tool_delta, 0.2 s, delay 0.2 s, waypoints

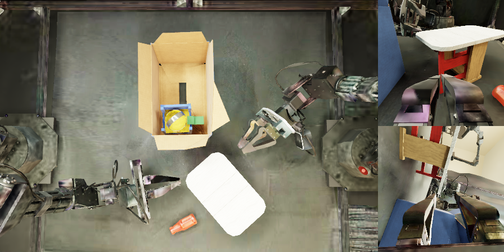R 127 732 23, -72 18 -68, 8 -94 -33, 32. L -44 781 -66, 98 13 17, 17 1 -98, 0. Camera 848, -1 99 10, 100 1 0

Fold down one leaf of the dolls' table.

R499496518484508524499 L500500500501499499500
